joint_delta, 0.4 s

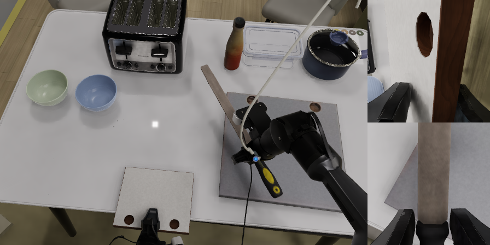R joints 18 93 -72 1 60 -5, 324 -156 166, 20 11 -97, 45 -89 -1, 30. L joints -96 118 -27 85 60 -86, 182 92 19, 86 1 -51, -51 0 -86, 32. Camera 6 3 866, 49 3 -87, 6 -100 0

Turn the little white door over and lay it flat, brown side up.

R500500500500500500470 L536318482454541739468
